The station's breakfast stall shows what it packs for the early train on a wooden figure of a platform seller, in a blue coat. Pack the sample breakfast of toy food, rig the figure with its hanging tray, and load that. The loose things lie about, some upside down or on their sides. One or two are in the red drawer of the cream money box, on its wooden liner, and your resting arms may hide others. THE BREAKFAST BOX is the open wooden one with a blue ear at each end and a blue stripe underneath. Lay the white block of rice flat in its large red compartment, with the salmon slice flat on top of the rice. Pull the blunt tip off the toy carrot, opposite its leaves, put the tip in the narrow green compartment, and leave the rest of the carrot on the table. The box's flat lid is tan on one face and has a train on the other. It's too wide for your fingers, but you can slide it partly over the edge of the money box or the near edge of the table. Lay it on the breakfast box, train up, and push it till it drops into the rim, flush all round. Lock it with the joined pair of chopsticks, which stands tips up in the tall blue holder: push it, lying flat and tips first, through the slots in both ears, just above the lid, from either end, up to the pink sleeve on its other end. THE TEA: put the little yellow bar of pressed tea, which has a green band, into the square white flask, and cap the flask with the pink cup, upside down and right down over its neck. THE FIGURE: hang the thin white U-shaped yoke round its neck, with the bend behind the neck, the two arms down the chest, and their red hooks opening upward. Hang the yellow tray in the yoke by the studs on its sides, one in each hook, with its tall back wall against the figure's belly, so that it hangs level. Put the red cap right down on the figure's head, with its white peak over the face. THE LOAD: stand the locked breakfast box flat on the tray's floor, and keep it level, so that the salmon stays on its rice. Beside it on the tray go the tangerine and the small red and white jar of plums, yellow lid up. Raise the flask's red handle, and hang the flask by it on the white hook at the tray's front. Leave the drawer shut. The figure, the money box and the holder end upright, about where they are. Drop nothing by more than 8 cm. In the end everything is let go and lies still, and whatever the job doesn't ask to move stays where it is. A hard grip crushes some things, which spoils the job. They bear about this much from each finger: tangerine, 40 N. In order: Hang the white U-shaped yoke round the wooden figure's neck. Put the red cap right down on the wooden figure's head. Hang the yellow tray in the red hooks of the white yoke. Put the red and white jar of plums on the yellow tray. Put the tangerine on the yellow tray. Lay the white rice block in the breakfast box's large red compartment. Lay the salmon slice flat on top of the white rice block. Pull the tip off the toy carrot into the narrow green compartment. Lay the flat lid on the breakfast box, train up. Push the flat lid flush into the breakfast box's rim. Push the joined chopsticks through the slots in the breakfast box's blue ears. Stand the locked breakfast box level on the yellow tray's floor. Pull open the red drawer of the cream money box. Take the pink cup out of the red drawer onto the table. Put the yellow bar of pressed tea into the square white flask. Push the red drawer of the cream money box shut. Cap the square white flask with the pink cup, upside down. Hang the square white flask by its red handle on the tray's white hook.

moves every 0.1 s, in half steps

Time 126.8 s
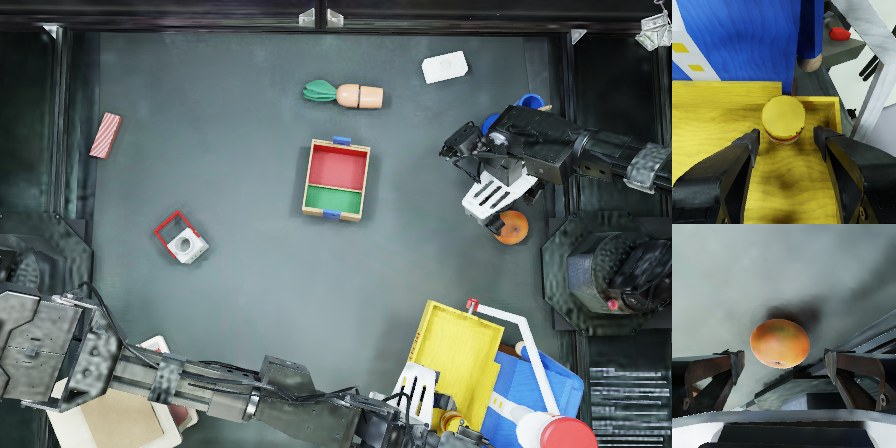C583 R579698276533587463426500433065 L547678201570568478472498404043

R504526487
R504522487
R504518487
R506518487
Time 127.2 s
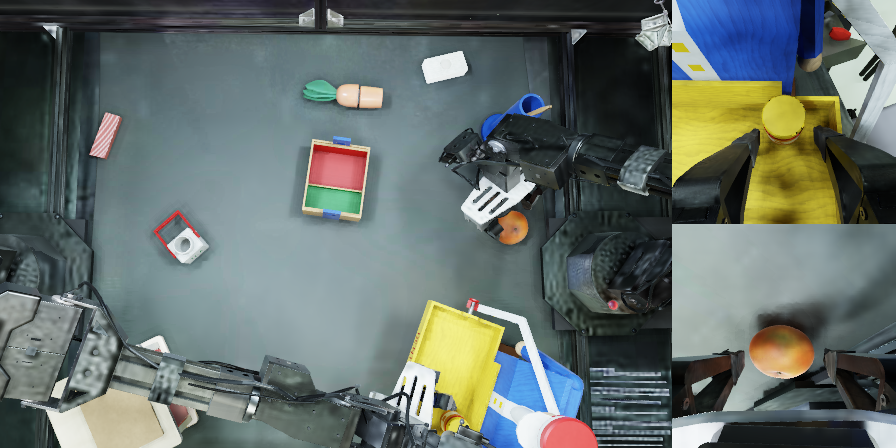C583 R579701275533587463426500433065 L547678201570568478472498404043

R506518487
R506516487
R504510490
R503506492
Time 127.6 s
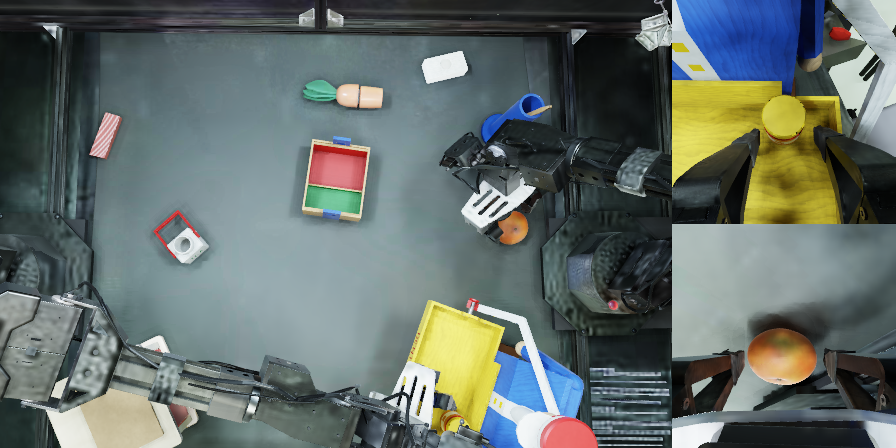C583 R580703274533587463426500433065 L547678201570568478472498404043

R501504494
R501504494
R501502496
hold
R501502496
R501502496
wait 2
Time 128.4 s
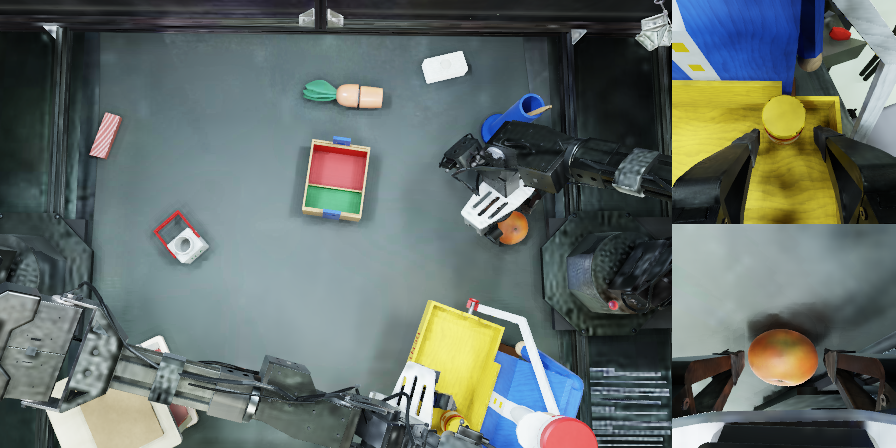C583 R580703273534586462426500433065 L547678201570568478472498404043

R500500498500500500477
R500500498500500500477
R500500498500500500486
R500500498500500500494
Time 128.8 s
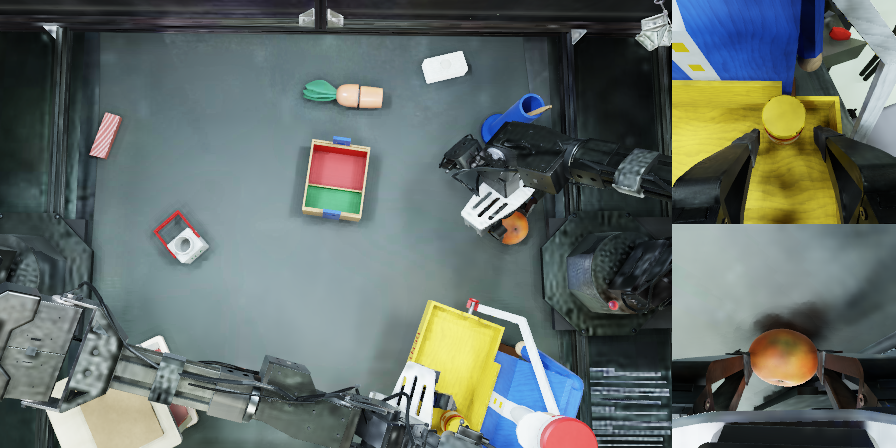C583 R580704273534586462426500433047 L547678201570568478472498404043

R500500500500500500495
R500500500500500500495
R500500500500500500495
R500500500500500500505
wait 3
R500486500 L500494500
R500472500 L498490500
R494438499 L492472501
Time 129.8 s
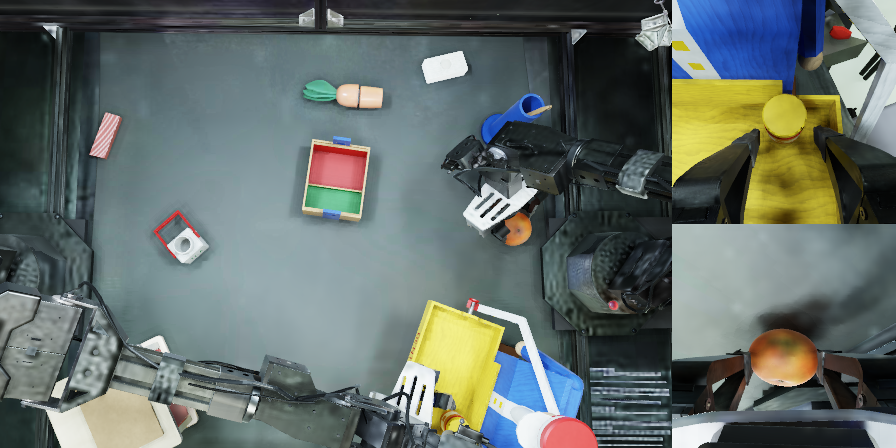C583 R581701273535585461426500433046 L547678202570568479472498404043

R486410500 L488456502
R455392478503502505500 L469440505
R428386458503504505500 L456424511499502494500
R406384444501504504500 L429416525499500494500
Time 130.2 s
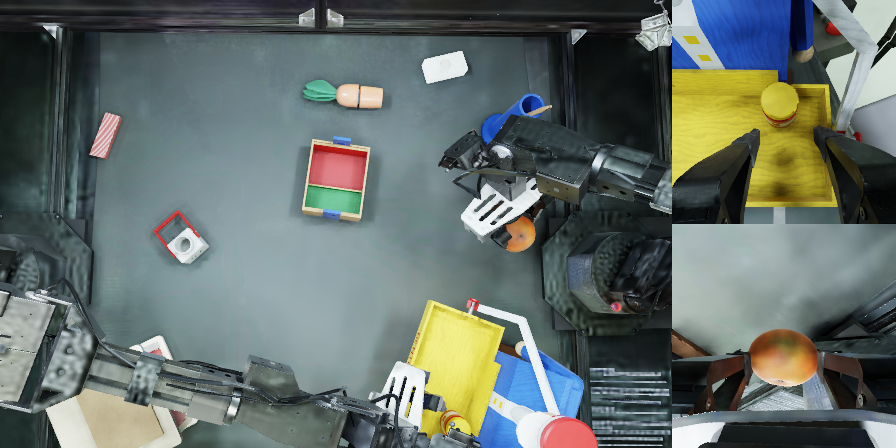C583 R573684268534586461424501435046 L541672203569569478472498404043

R401384439499504504500 L407414533499500494500
R399384437499504504500 L382414539
R399384435499504504500 L369418543
R401396423499506504500 L361424544
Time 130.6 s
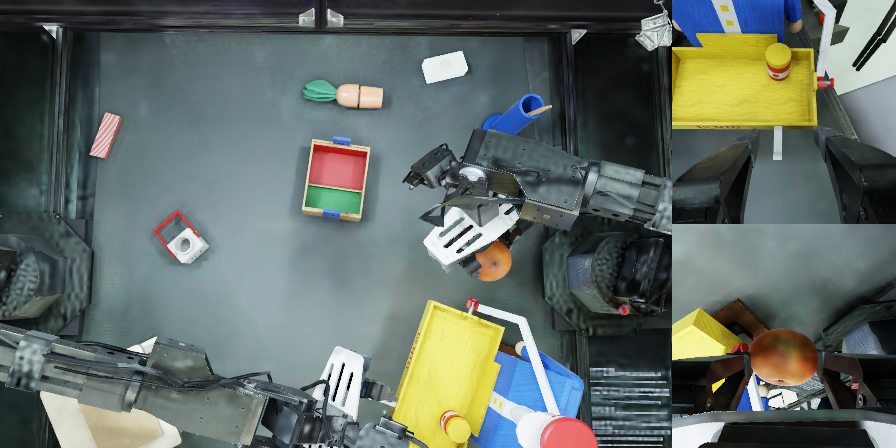C583 R556665256532586460421501439046 L520659209570568478472498404043

R404408409499506504500 L359432546
R413436386499506504500 L363438544
R423458368499506504500 L367444543
R438490358499506506500 L397462534
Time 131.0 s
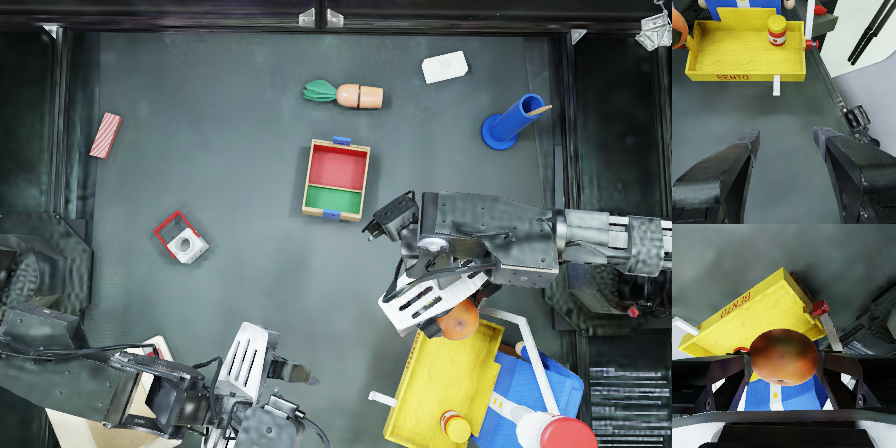C583 R542656236531586459418503443046 L497647216571567478472498404043

R451512352497506506500 L427478522
R459528353497508506500 L464496512
R463534354497508506500 L485504508
R471524384497506506500 L497508504
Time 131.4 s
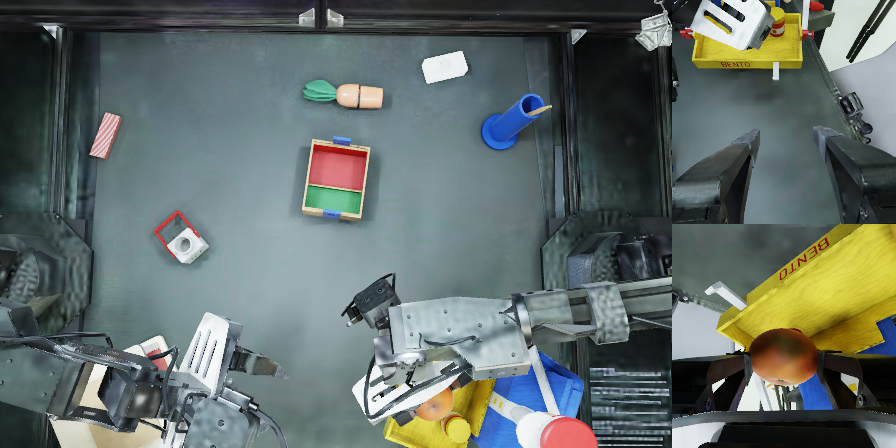C583 R537663211529586458415503447046 L490644218571567478471498404043

R478514415497504508500 L500508502
R483500457499504506500 L500510502
R485492483499502506500 L500508502
R487488494 L500508502
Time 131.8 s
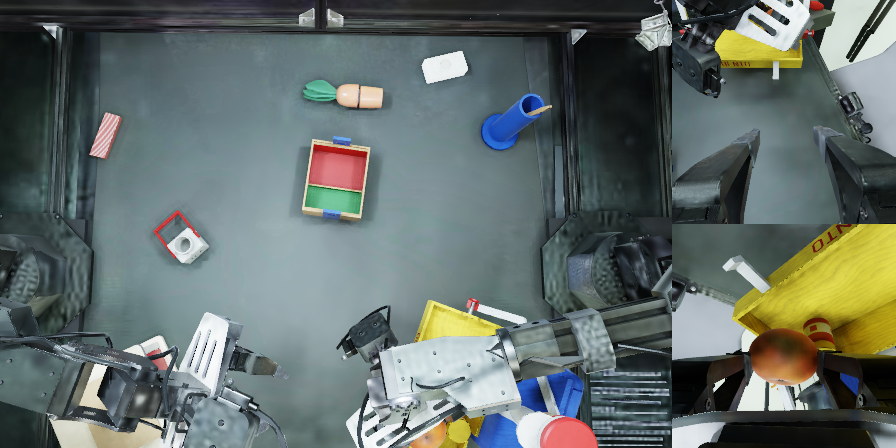C583 R535666203528586457414502449046 L490644218571567478471498404043

R488486496497502506500 L500508502
R492486497 L500506502
R492486497 L500508502
R492486499 L502506502
R492484499 L502506502
R492484499 L502506502
R494486499 L502506502
R492484499 L502506502
R492484499 L502504502
R492486499 L502504502
R494486499
R494486499
R494486499
R492486499
R492486499
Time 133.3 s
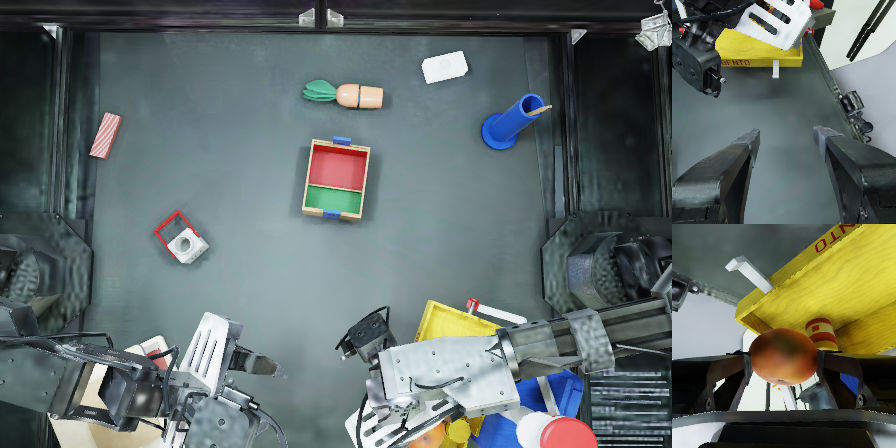C583 R535666203527586457414502449046 L490645218571567478471498404043

R494486499
R492486499
R492486499
R492486499
R492484499
R494486499
R492484499
R496492497
R496500497
R501510496
R505520497
R503512496
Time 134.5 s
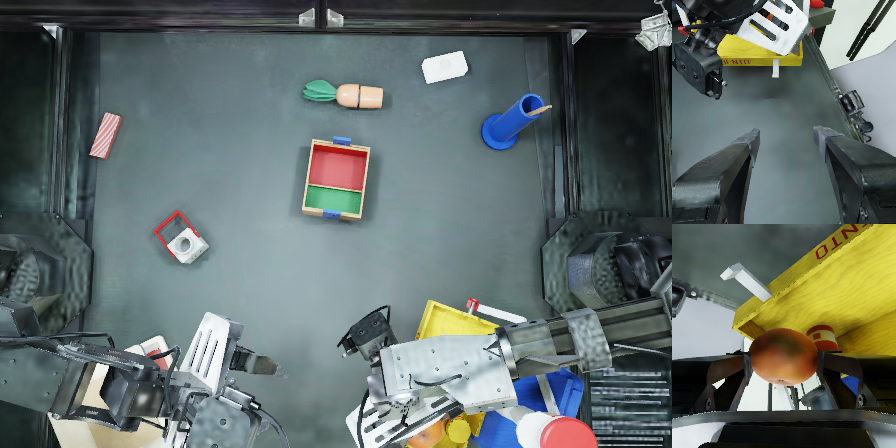C583 R535669203527586457414501450046 L490645218571567478471498404043

R503510496
R503512496
R501510496
R499510496
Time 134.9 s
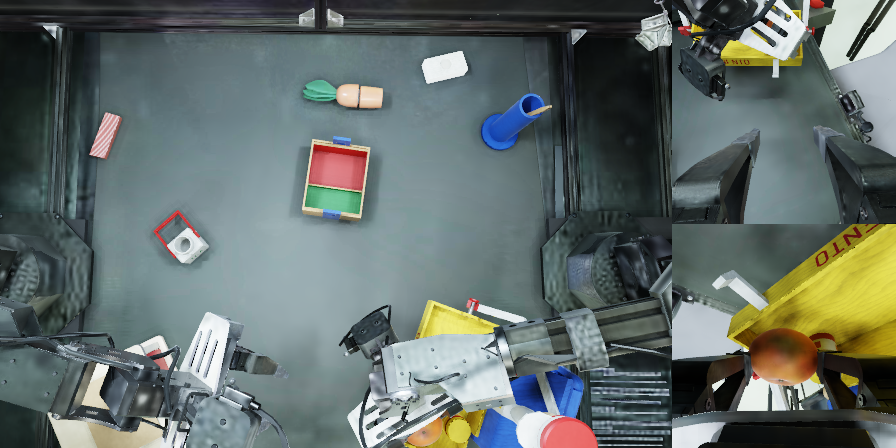C583 R536672203526586456413501450046 L490645218571567478471498404043

R499510496
R498510498
R499506496
R496504497
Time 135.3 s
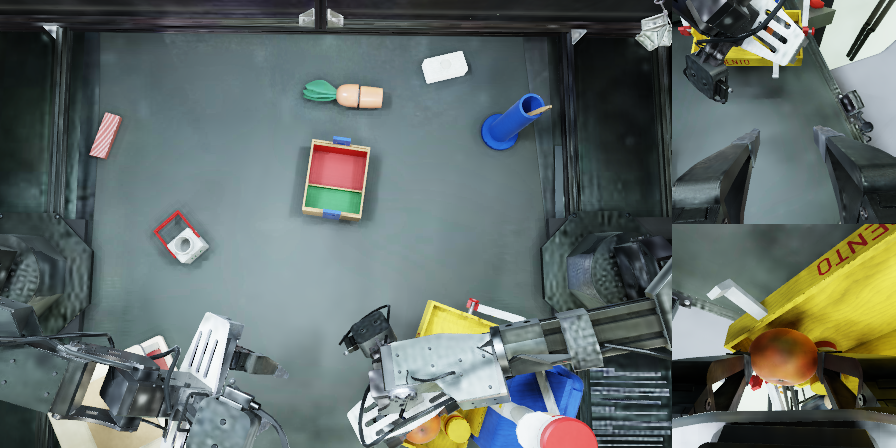C583 R536675202526586456413501450046 L490645218571567478471498404043

R499504496
hold
R498496498
R496494497
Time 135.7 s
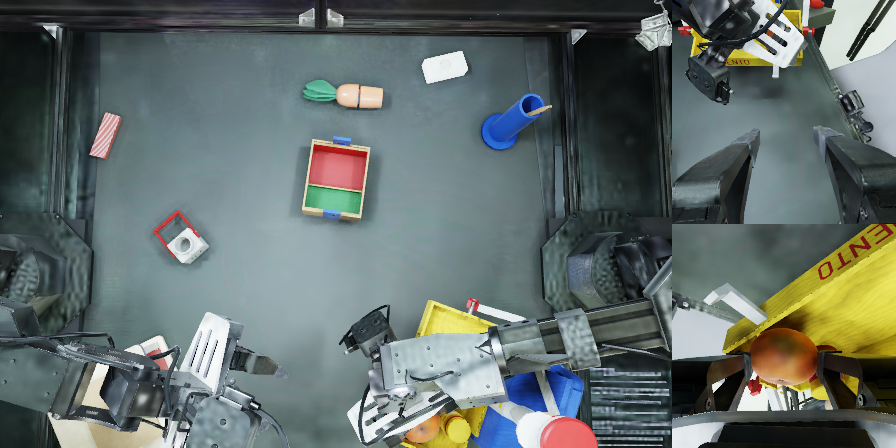C583 R536676202526586456414501450046 L490645218571567478471498404043

R496494497
R496492497
R496492497
R496490497
R496492497
R498492498
R496492497
R496492497
R496492497
R498492498
R496492497
R496492497
R496492497
R496492497
R496492497
R496492497
R498494500
R498494500
R496492499
R498494500
R498494500
R496492499
R498492500500500502514
R498494500
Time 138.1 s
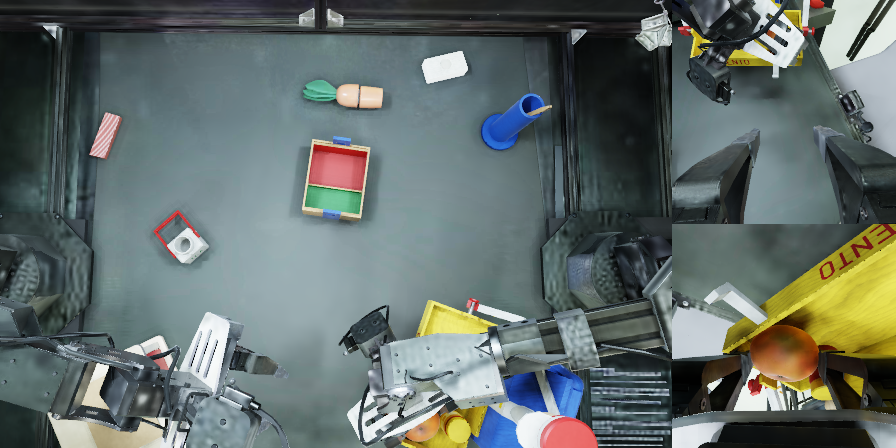C583 R536676202526586456414501449054 L490645218571567478471498404043

R500494500500500502508
R500494500
R500492500500500500505
R500492500500500500505
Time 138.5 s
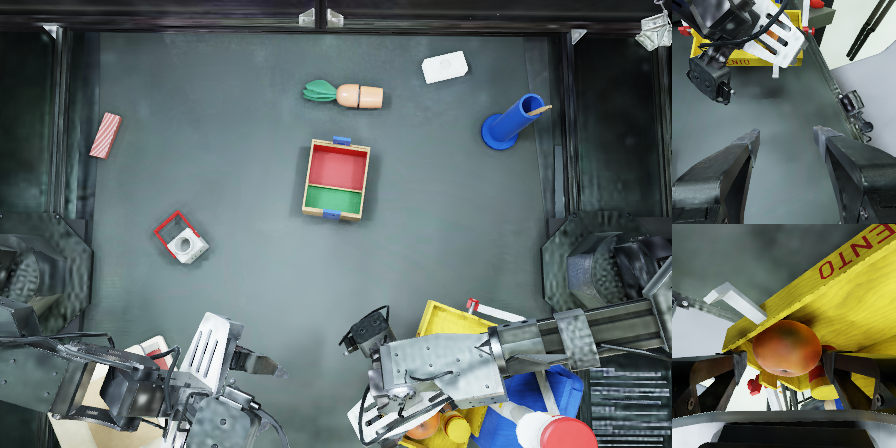C583 R536676202526586456414501449061 L490645218571567478471498404043

R498494500
R496494499
R496486501
R493478503
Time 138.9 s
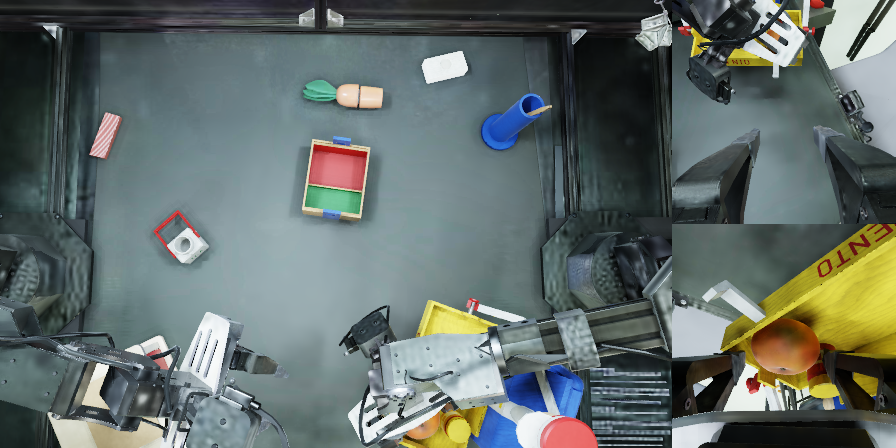C583 R536676202527586456414501449063 L490645218571567478472498404043

R490458511
R485440520
R478426545504508503500
R472418568506514503500
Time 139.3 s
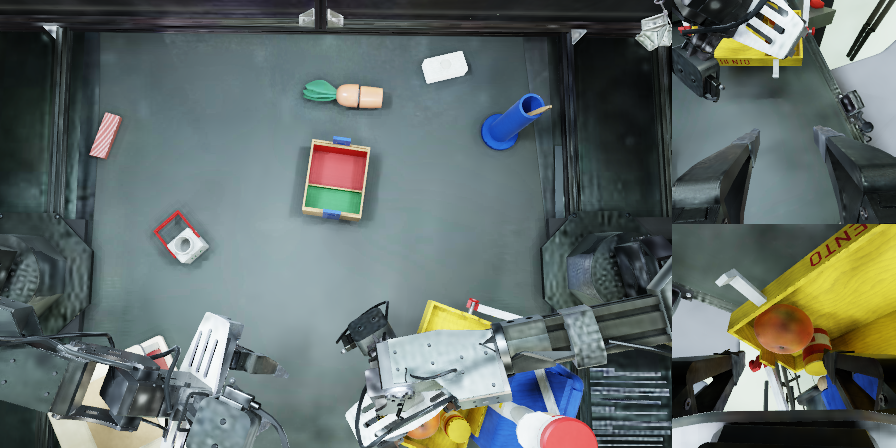C583 R536669204529586457414503448063 L490645218571567478472498404043

R477434612514532498500
R486454644523548496500
R491468663530558493500 L502508512501498504500
R499476668530560491500 L506518525501498506500
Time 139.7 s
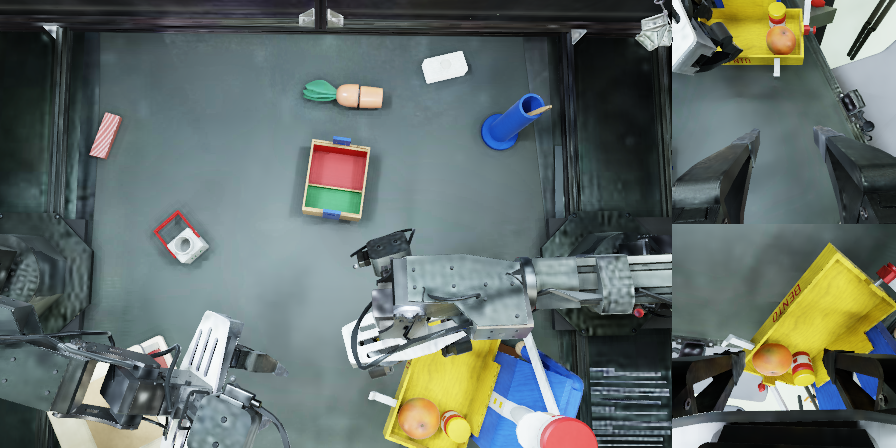C583 R532660229520590462404512476063 L490646219570568478472499404043

R505484665530560491500 L515540559503496517500
R511488666530560491500 L520558584504492525500
R519498665530560489500 L526574610505488531495
R526504664532560489500 L531578621505488533495
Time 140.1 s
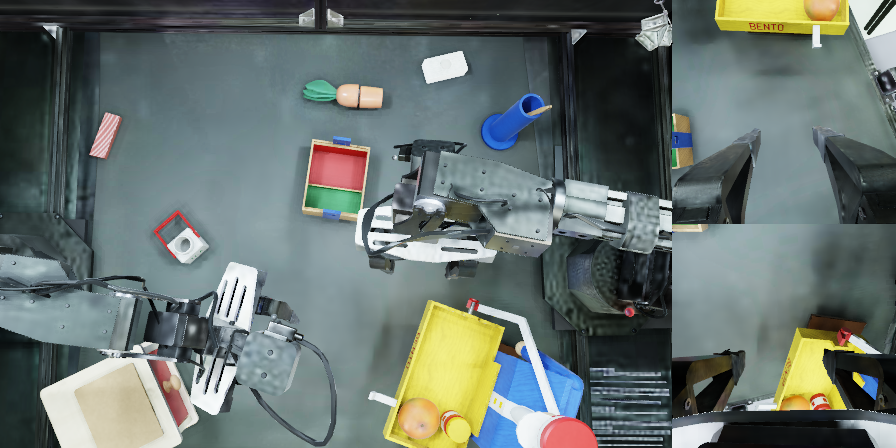C583 R533659257514595472403519514063 L493657235560579484476499403041

R536514660533560487500 L530580625506490536494
R542520661532562489500 L532580627506490536500
R551530656532560489500 L530580623506490536500
R560538652530560489500 L532580625506490536500
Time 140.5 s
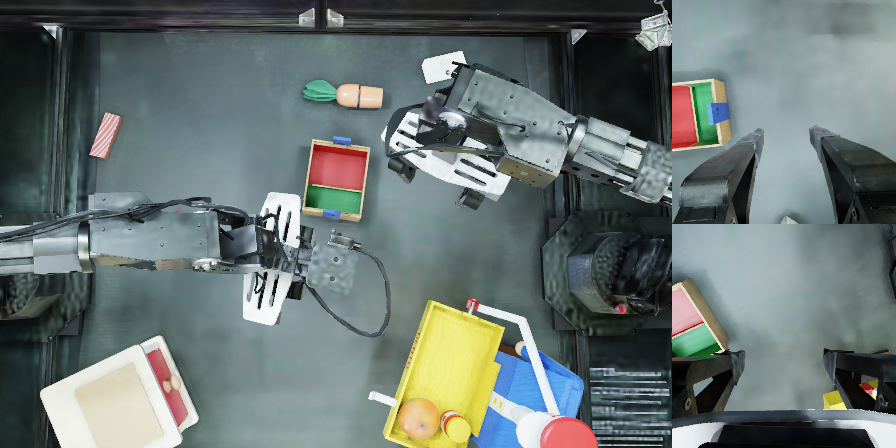C583 R540664284513598484416519551063 L498672258541591491483498401037

R567546645530558489500 L529572616505490531495
R574552640530556489500 L527566608505490529495
R579558637531556487500 L519546578505494521500
R581566633529554486500 L514528551504498515500
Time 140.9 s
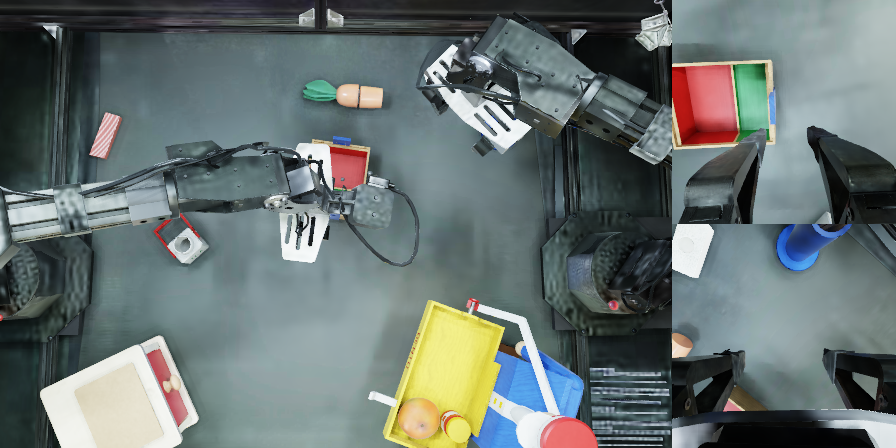C583 R551673308515599497440512579063 L502684276526597496489499401033

R584570631527554486500 L511510522501500506500
R584568631527554486500 L507498507
R571556607522544487500 L504492501
R557544582518532491500 L502492498
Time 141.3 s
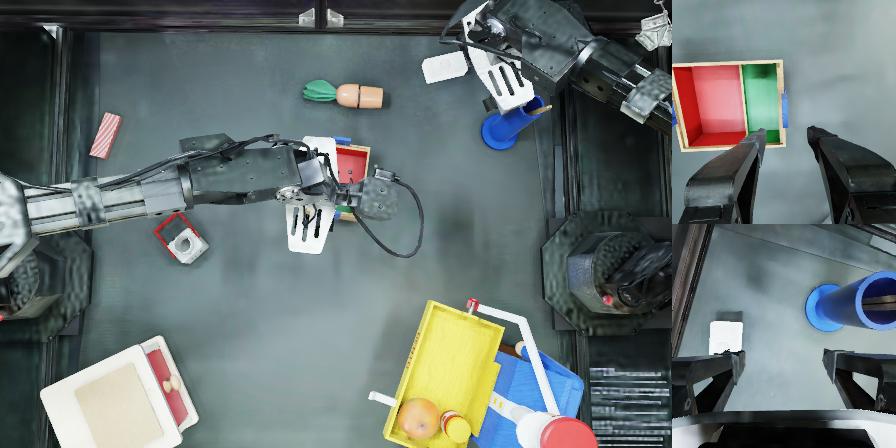C583 R563683328522598505467502594063 L502685278524597496489499401033

R535524544509518493500 L502494498
R521512522503508494500 L502494498
R513504510 L502492498
R511502508 L504492499
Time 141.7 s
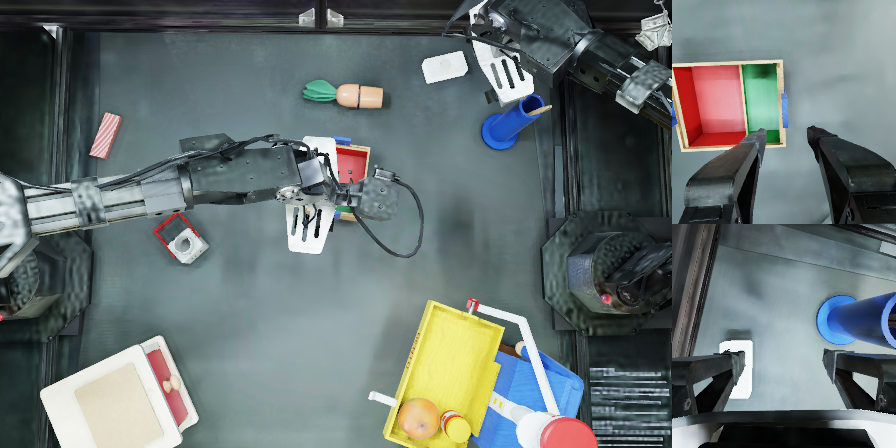C583 R566686331523597506471501596063 L502685278524597496489499401033

R509500508 L502492498
R509500508 L502494498
R507500505 L502492498
R505498505 L502492498
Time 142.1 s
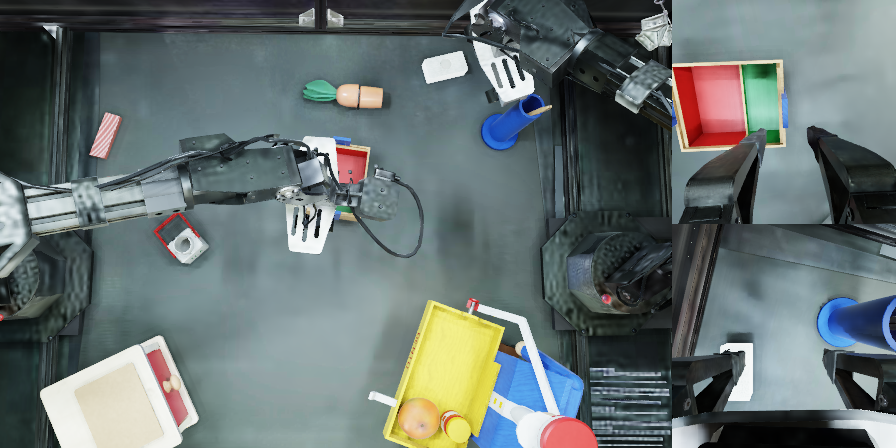C583 R566686331524597506471501596063 L502685278524597496489499401033

R503500505 L502494498
R504500503 L502492498
R504500503 L502492498
R504500503 L502494498
R501498504 L502492498
R504500503 L502494498
R503500505 L502494498
R504500503 L500496498
R503500505
R503500505
R503498505
R504498503
R503498505
R503498505
R503498505
R503498505
R503498505
hold
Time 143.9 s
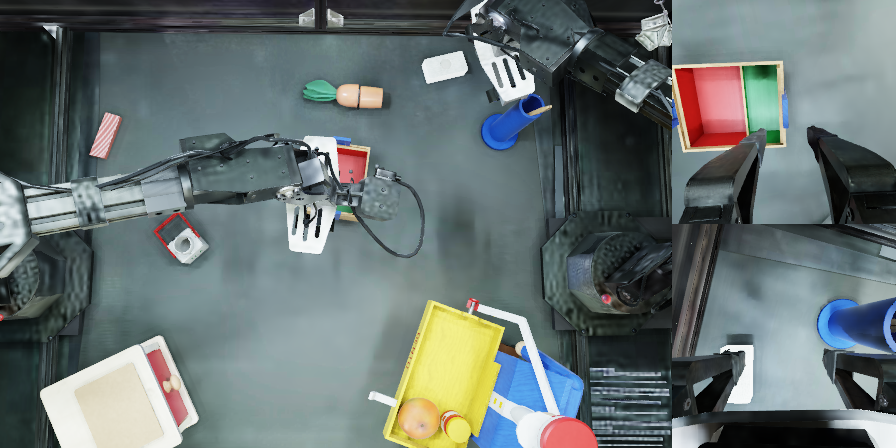C583 R567686332525597506472501596063 L503684278524597496489499401033

hold
hold
hold
hold
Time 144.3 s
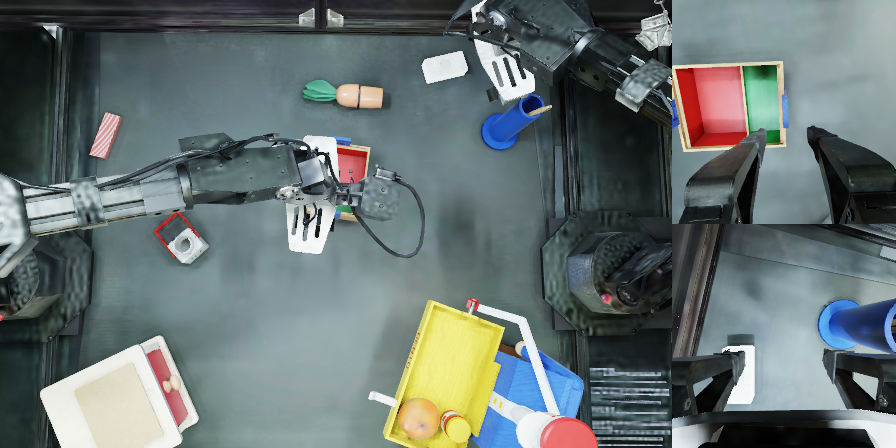C583 R567686332525597506472501596063 L503684278524597496489499401033

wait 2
L502504500
L502510500
L506522501502500498500
L506534499
L504538499
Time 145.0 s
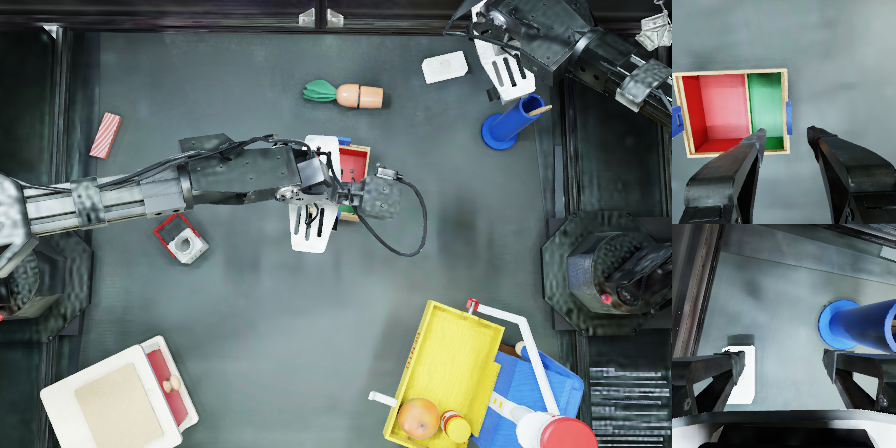C583 R567686332525597506472501596063 L504685278527596497489500401033

L501542496
L501540494
L499540494
L499538494
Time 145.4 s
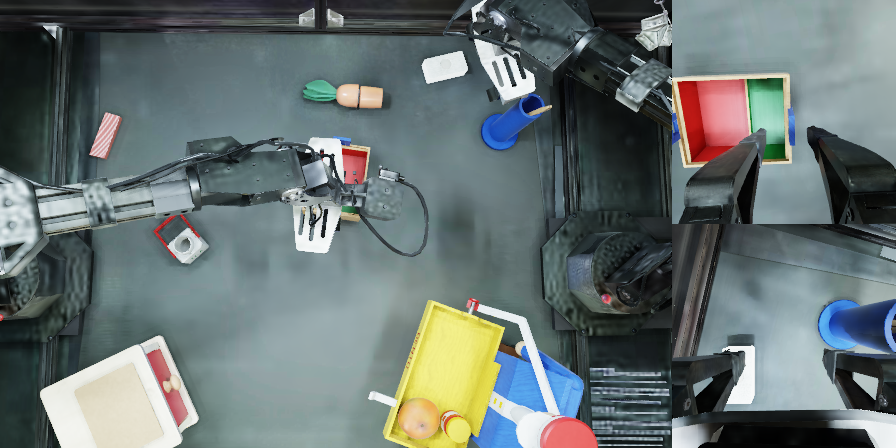C583 R567686332525597506472501596063 L506688279527596498489501401033

L497536493
L497536495
L497534493499502504500
L495532493
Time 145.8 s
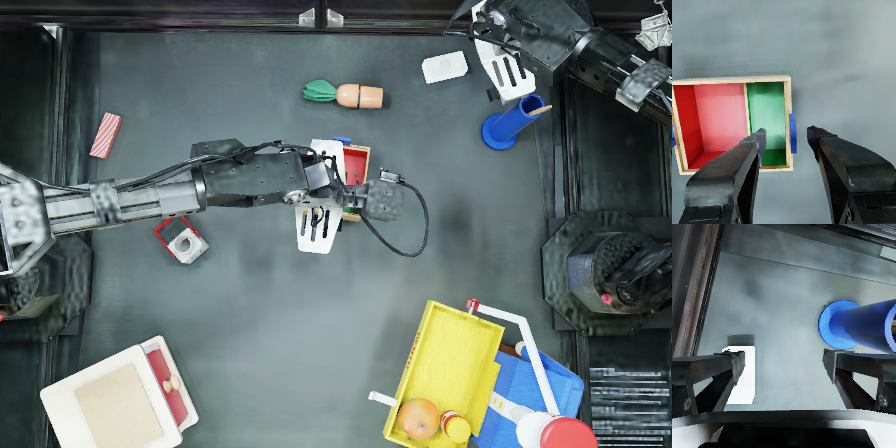C583 R567686332525597506472501596063 L506690279528596498489501401033

L495526493
L495524493
L493524493
L493522493499500506468
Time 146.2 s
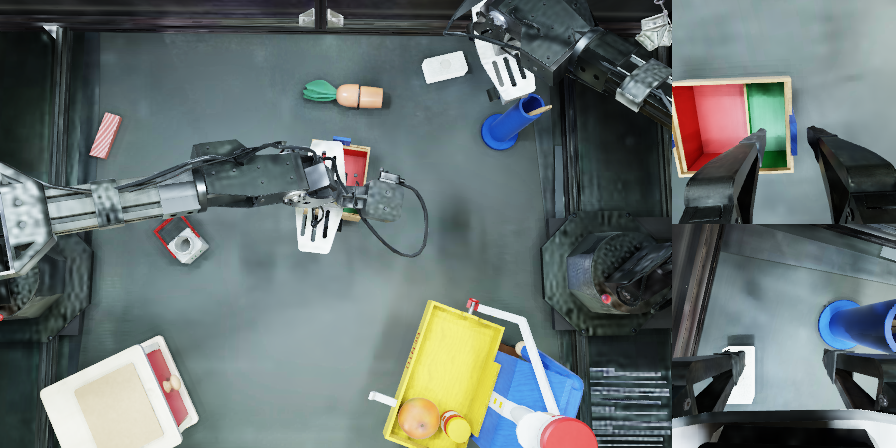C583 R567686332525597506472501596063 L506691279528596498489501401026

L495520493499500504468
L493520495499500504482
L493520495
L493520495
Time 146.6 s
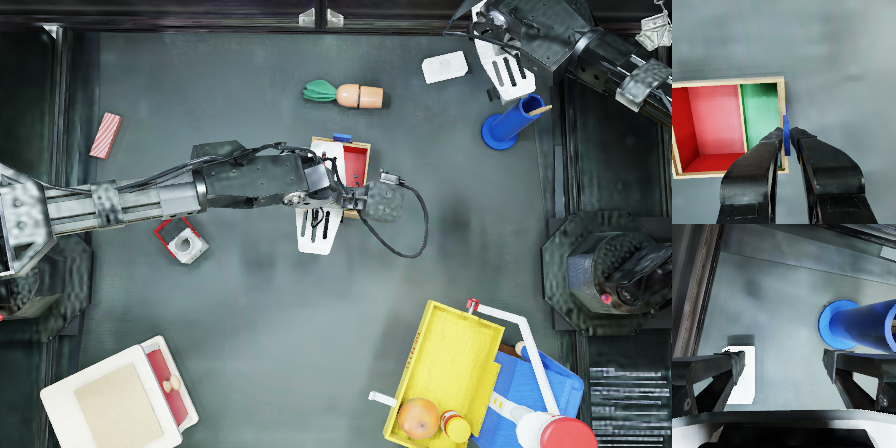C583 R567686332525597506472501596063 L506691278528596498489501401005

L492520497
L493520495
L492520497
L492520497
L492520497
L493520495
L493520495
L493520495
L492520497
L493512495
L495502495
L497488495499488506496
L503474494499476504496
L513476496500460502496
L523480496500450498496
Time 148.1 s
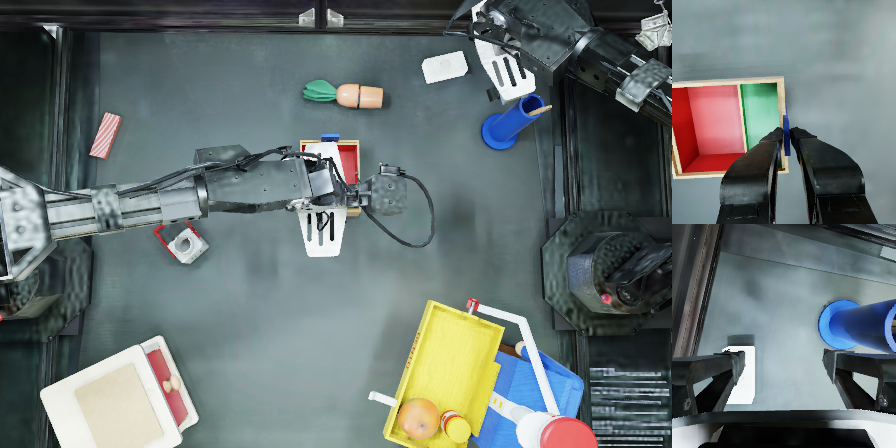C583 R567686332525597506472501596063 L506688278525597502508500400005

L525486496502444498496
L525494498502444498496
L525498498502444500496
L525496498502442500496
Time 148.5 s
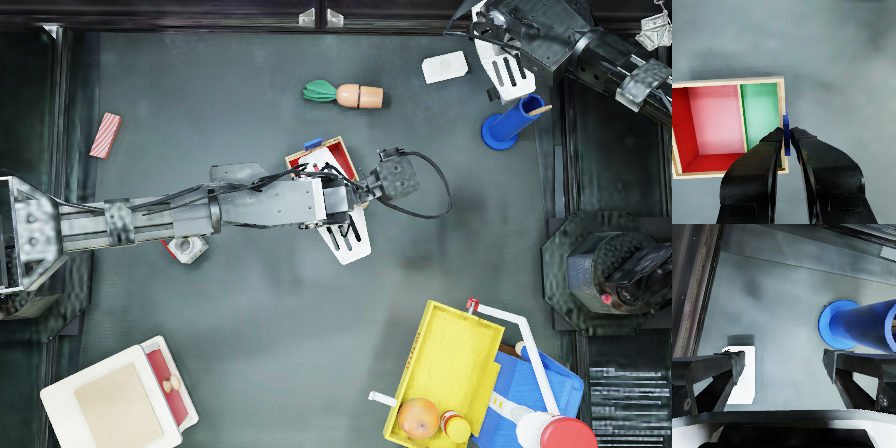C583 R567686332525597506472501596063 L510687277524596511544500410005

L522498500502442500496
L524496500502442500496
L525496498502444500496
L522496500504442501496
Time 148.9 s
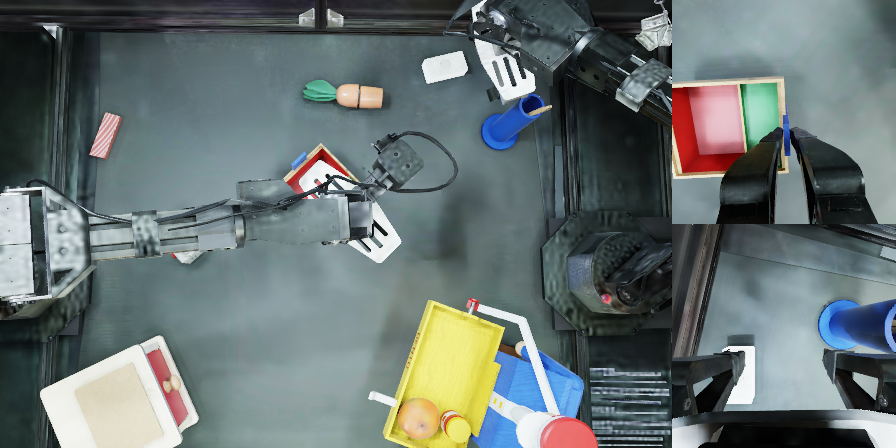C583 R567686332525597506472501596063 L514686277518596519575500433005

L520502499504446501496
L518506499504450501496
L514510500504468501496
L508514501502486502496
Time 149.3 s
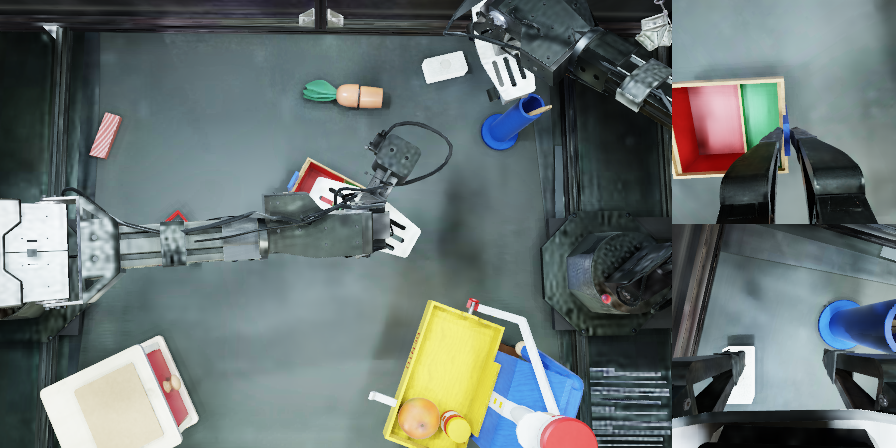C583 R567686332525597506472501596063 L516687276512596524589500455005

L504508503
L504502503
L504498503
hold
hold
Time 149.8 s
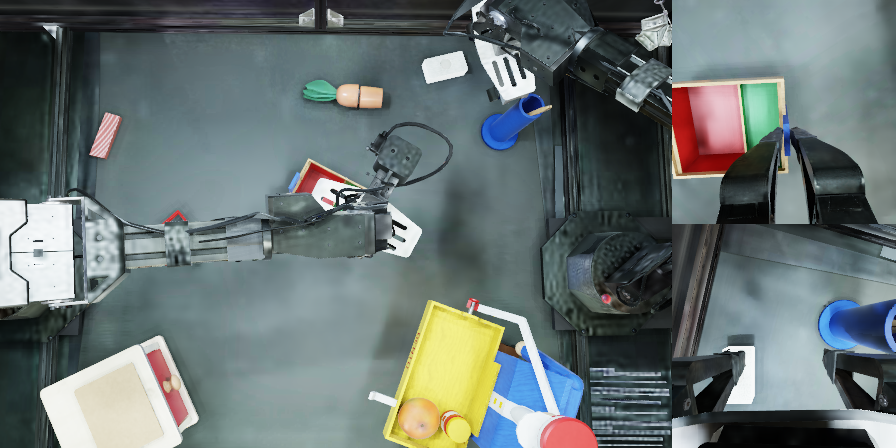C583 R567686332525597506472501596063 L516688276511596524589501455005

L500506502
L498508500
L496512499
L494520499
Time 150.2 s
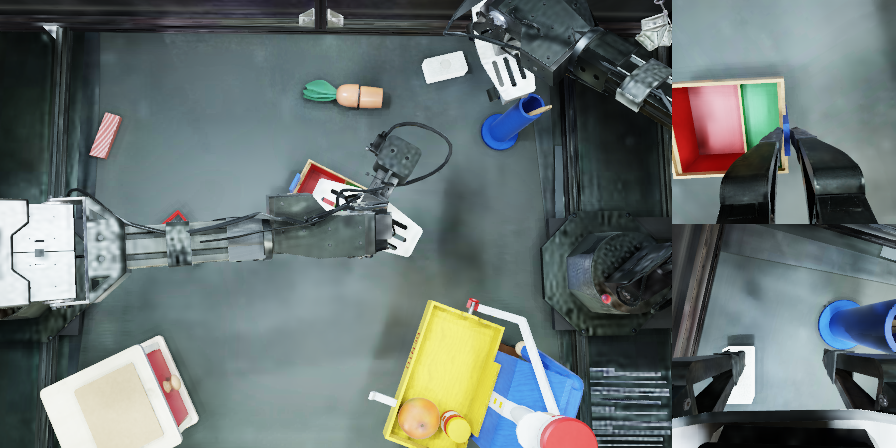C583 R567686332525597506472501596063 L517689276512596525590500456005

L492518499
L494518499
L494520499
L494516499
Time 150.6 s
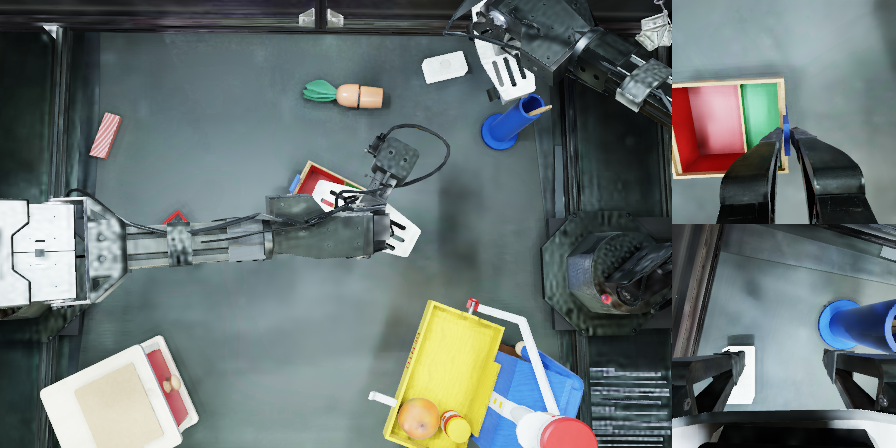C583 R567686332525597506472501596063 L517691276512596525590500456005

L494518499
L494524499
L500500500500500500496
L500500500
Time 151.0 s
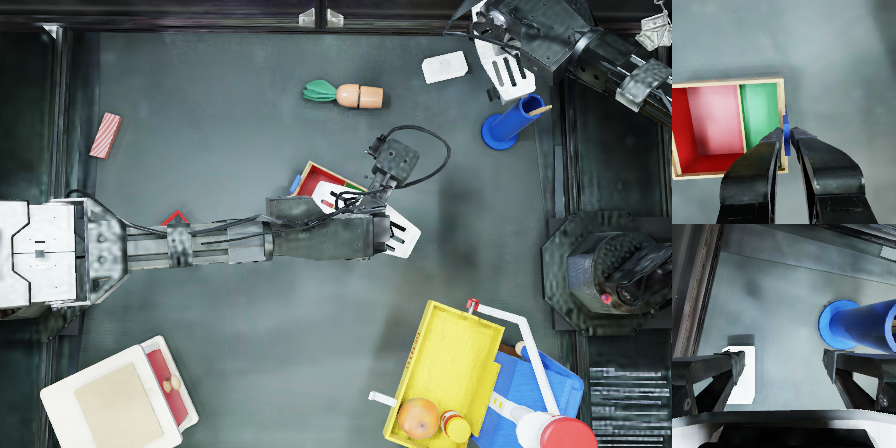C583 R567686332525597506472501596063 L517691276513596525590500456005

hold
L498504502
L500502502500500500527
L500502502500500500527
L500502502500500500519
hold
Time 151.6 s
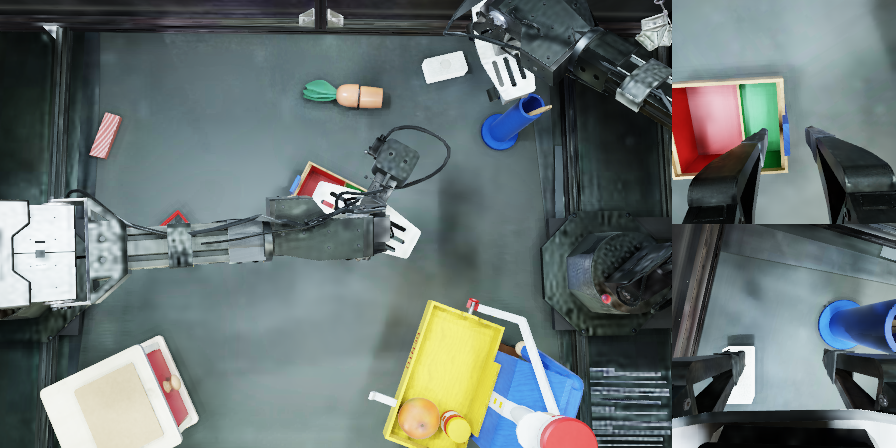C583 R567686332525597506472501596063 L517691276513596525590500456030

L498504502
hold
hold
hold
L498502502
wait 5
L498504500
hold
R489506504
R476512512
R454524523
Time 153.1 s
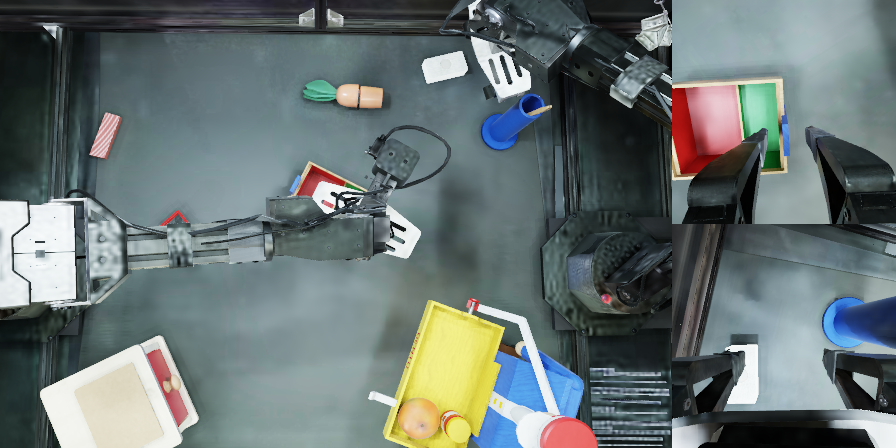C583 R565687334525597506473501596063 L517691276513596525590499456030

R435530528
R426536528
R426534528
R450522518
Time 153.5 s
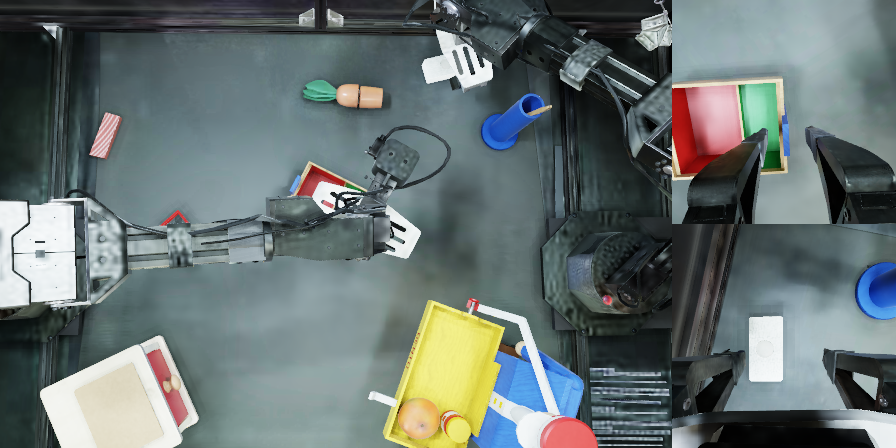C583 R554693339525597506473501596063 L517691276513596525590499456030

R461524514
R465528515
R469530513
R479526507
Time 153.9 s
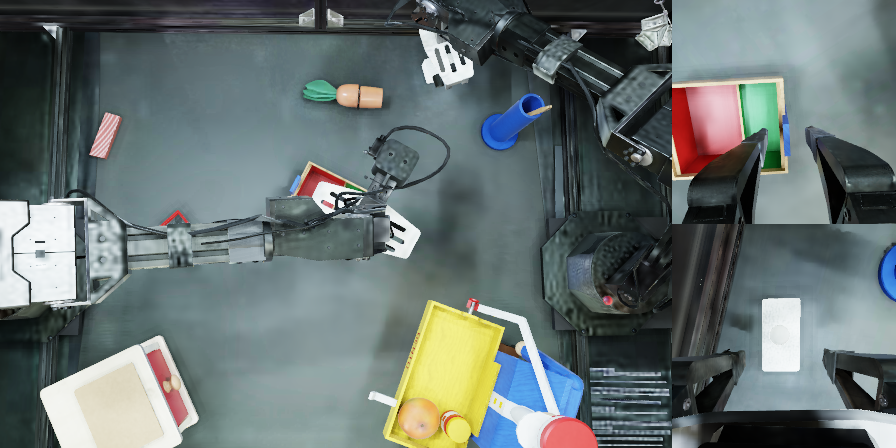C583 R550697341525597506473501596063 L517691276513596525590500456030

R489524504
R496520501
R498520500
R502518498
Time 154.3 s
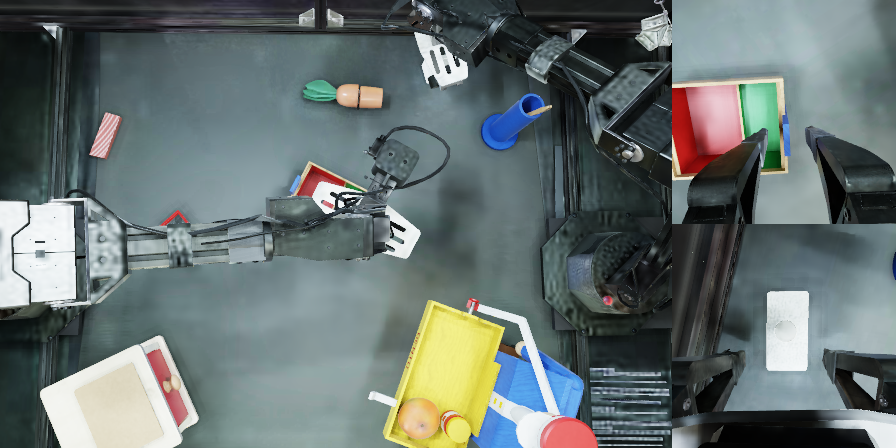C583 R549701342524597507472500596063 L517691276513596525590500456030

R505520497
R506518499
R508520499
R506512499
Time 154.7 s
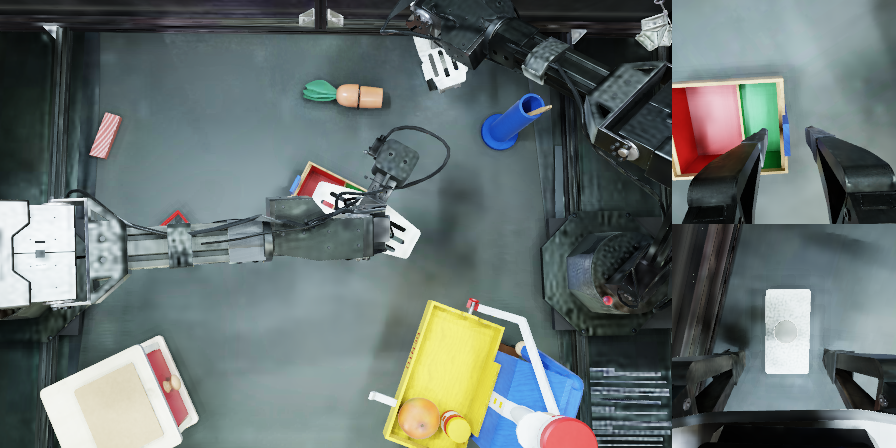C583 R549703342524597507472500596063 L517691276513596525590500456030

R507508497
R505506497
R504504499
R504502499
R504504499
R505504497
R504504499
R504502499
R505504497
hold
R504502499
hold
R504502499
hold
R505504497
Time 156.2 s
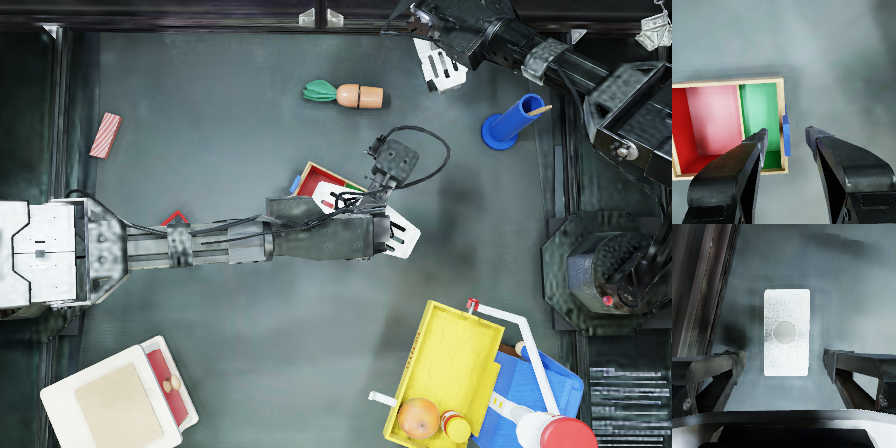C583 R549704342524597507472501596063 L517691276513596525590500456030

R504502499
hold
hold
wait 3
R500500500500502500461
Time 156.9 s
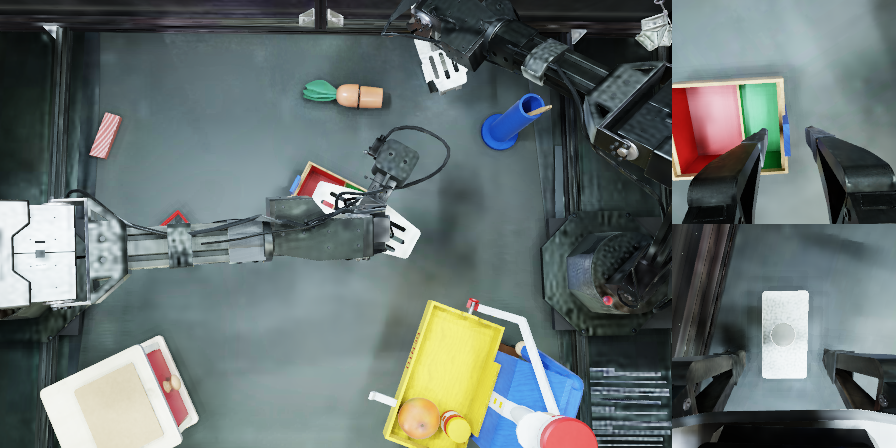C583 R550704342525597506472501596057 L517691276513596525590500456030

R502500500502502500461
R500500500502500500475
R498498500500500500490
R500498500500500500490
R500498500500500500490
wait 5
R500484500 L499484496
